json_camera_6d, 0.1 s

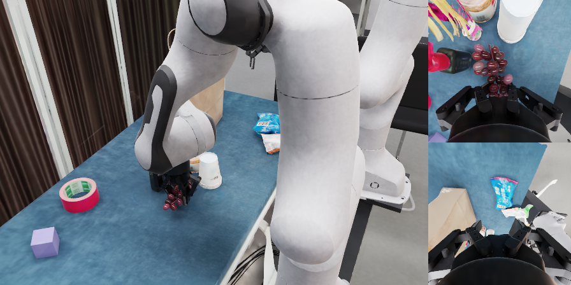R 177 -254 1317, -10 98 18, 95 15 -28, 85. L -96 148 1051, 3 81 59, 92 20 -33, 32. Camera 764, -2 -82 -57
{"right": {"position": [0.177, -0.254, 1.317], "rotation": [0.298, -0.139, 0.944, 0.949, 0.151, -0.278], "gripper": 0.085}, "left": {"position": [-0.096, 0.148, 1.051], "rotation": [0.385, -0.551, 0.740, 0.922, 0.204, -0.328], "gripper": 0.032}}

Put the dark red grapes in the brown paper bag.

{"right": {"position": [0.187, -0.227, 1.346], "rotation": [0.290, -0.103, 0.952, 0.950, 0.155, -0.273], "gripper": 0.085}, "left": {"position": [-0.093, 0.107, 1.009], "rotation": [0.409, -0.554, 0.725, 0.912, 0.213, -0.351], "gripper": 0.000}}
